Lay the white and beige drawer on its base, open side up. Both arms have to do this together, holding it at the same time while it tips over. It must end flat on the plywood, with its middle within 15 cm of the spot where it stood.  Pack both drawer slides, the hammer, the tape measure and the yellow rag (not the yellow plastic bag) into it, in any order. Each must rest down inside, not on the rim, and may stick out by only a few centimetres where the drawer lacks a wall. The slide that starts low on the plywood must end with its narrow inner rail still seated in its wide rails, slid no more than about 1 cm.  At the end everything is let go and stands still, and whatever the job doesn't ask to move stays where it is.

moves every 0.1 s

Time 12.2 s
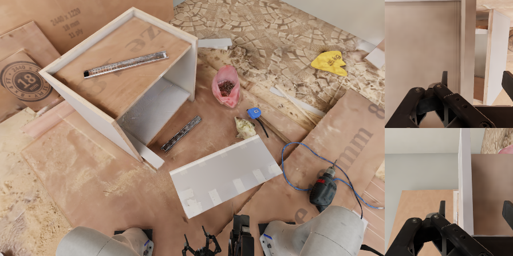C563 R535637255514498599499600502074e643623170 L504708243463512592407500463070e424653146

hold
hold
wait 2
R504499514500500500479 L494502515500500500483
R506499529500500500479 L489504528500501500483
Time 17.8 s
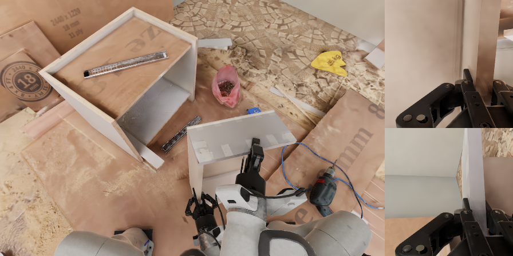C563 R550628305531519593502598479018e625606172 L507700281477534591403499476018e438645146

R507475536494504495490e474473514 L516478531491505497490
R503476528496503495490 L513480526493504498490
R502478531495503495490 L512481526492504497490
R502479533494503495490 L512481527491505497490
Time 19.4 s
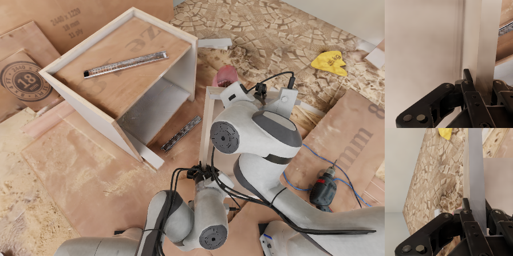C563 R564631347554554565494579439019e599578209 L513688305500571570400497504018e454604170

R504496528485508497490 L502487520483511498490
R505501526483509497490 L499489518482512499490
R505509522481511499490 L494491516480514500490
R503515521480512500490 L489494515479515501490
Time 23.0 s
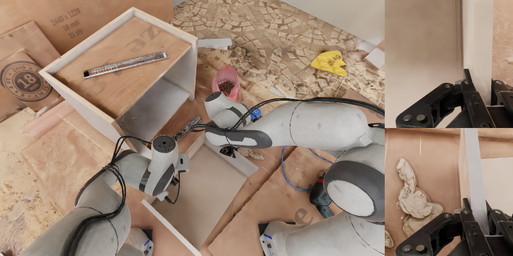C563 R556716321539584462432498426018e589586272 L474717293492599489426501567018e440580213

R492502499503498501490 L489510508
R492498500503498501490 L489507507
R491497500504498501490 L489505507
R491496500504498501490 L489504507
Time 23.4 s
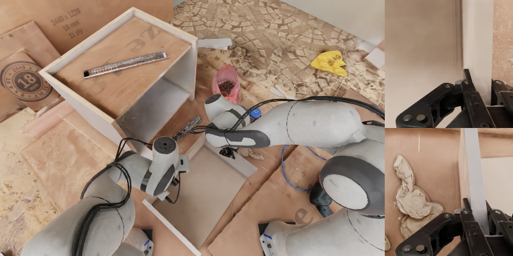C563 R556719321539584462432498427018e588587274 L474721293492599489426501567018e441579218

R491497499504498501490 L488505507
R491499499503497501490 L488505506
R491500499503497501530 L489504505500499502531
R491501499503497501530 L489503505500499503531
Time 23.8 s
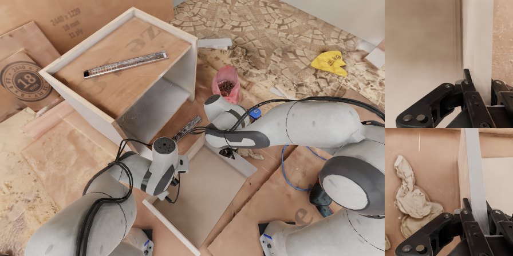C563 R556719321539584463432499427023e588587274 L473723293492599488426502567022e442579220

R492501500503498501530 L490501506500499503531
R491499496502497501521 L490500507500499502522
R489497494501497501511 L489500507500499502513
R488495493501497501500 L489500507
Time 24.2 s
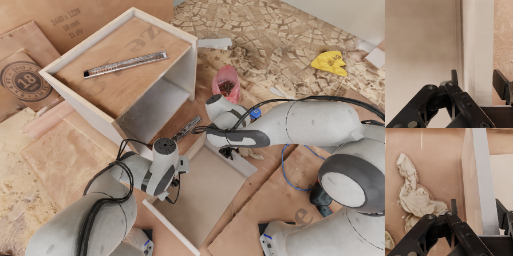C563 R557721323539585463431500427049e588587275 L473723293492599488426502567049e442579220

R488495493501496501500 L489500507
R488495493501497501500 L490500506
R490495493501497501500 L494500504
R495495495 L498500502
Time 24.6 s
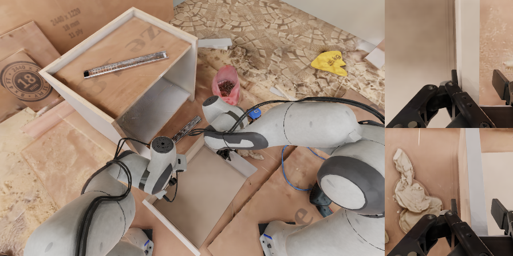C563 R553721322539585465434500425049e587587274 L470723295490599489426500567049e442579220

R499495496
R503496497
R503498497
R503499497
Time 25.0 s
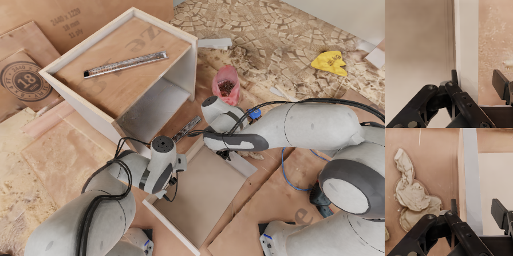C563 R553719321540585466434501425049e587586273 L471723295490599489426500567049e442579220

R502500498
hold
hold
hold
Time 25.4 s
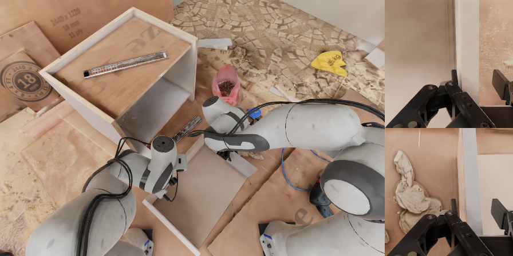C563 R554719321539585466434500425049e588586272 L471723295490599488426501567049e443579221

hold
hold
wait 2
R499476500 L500476500
R499452500501500500500 L500452500
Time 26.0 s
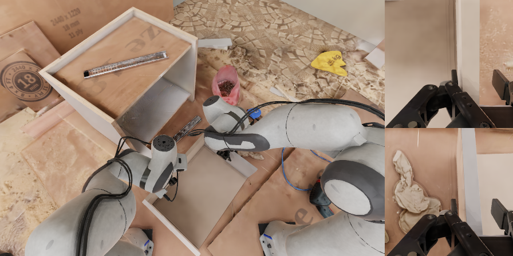C563 R553718321538586465433500426049e588585271 L471721294489599487426501567049e442579219

R498446502504504501500 L500439504
R498448503508507501500 L500434506504501499500
R497457503510509502500 L499438505504502498500
R500473499508508501500 L498455502503503497500
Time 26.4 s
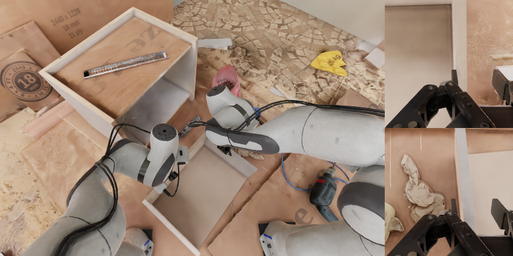C563 R552704323533589470429503430049e589581261 L471704297488599488425499566049e439581207

R501484497509509500500 L498460505503505497500
R500493497510511501500 L499461509502507497500
R498496499512513502500 L500457513502508497500
R499497499510510501500 L499464512502507497500
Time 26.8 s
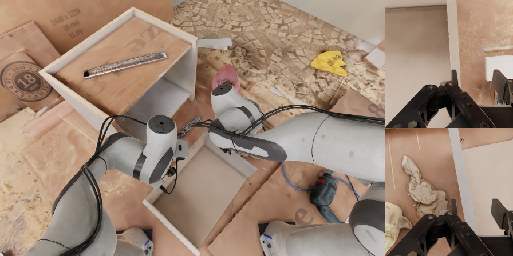C563 R551701323528593475423507437049e591578254 L471692300488599491428498569049e438583201

R499497500510511501500 L499463514502508497500
R498497501511511502500 L499461515502509497500
R497498502512513503500 L499457518503510497500
R498498501510510502500 L499464515502508497500
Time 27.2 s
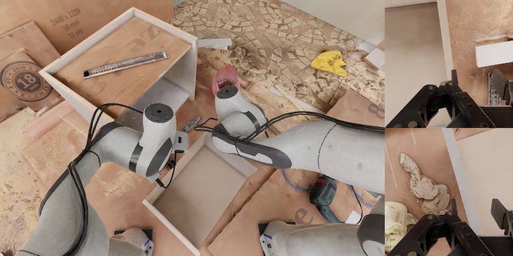C563 R550700324523596482417510446049e591577249 L472681304489599494432497573049e437583200

R499497500510511502524 L498463515502508497532
R497497501511512502524 L498462516502509497532
R496497502513513502520 L498458519502510497530
R498498501510510501511 L498465515502509497521
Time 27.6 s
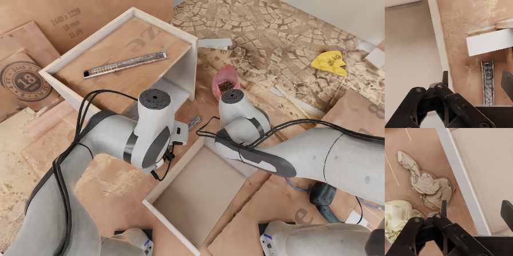C563 R549700326519598490411513456071e592576244 L472670309490599497437496577073e436583199

R496498501510511501500 L498464516502509497512e493499504
R493498503510512502500 L499463518502509497500e493498506
R490499505511513502500 L499459520502510497500
R492499503509511502500 L502467516501509497500
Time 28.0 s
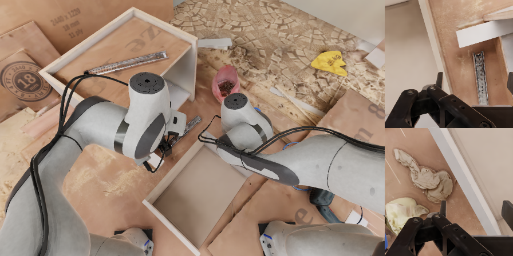C563 R547699327516599498407514467072e592575240 L471659314492600501441494581081e436583200

R490499505508512501500 L502468518501509497500
R489500507509513501500 L502468522500510498500
R486500510509514501500 L501464526501511498500
R489501509508511500500 L501471522500509498500
